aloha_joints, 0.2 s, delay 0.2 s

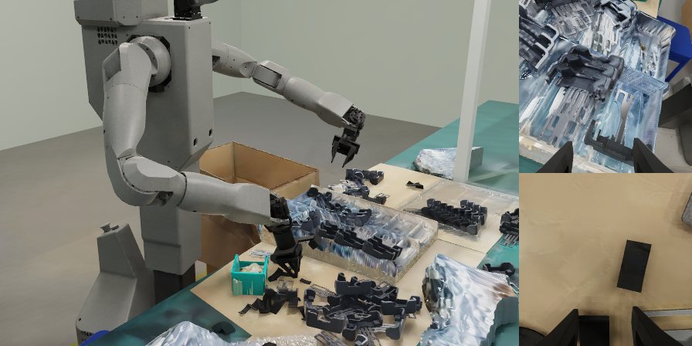R joints -39 -51 75 96 -106 -31 -48, 530 -212 21, 30 5 -95, 6 -100 -3, 36. L joints 41 64 -60 -80 42 8 77, 537 310 203, -14 -81 -56, -96 -4 29, 41. Camera 957 -1721 909, -32 88 -34, 94 34 0
[0.724, 1.111, -1.040, -1.398, 0.726, 0.136, 1.336, 0.45, -0.683, -0.888, 1.308, 1.675, -1.856, -0.549, -0.835, 0.40]

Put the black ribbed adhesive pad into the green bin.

[0.724, 1.111, -1.040, -1.398, 0.726, 0.136, 1.336, 0.46, -0.678, -0.876, 1.316, 1.654, -1.845, -0.553, -0.811, 0.41]
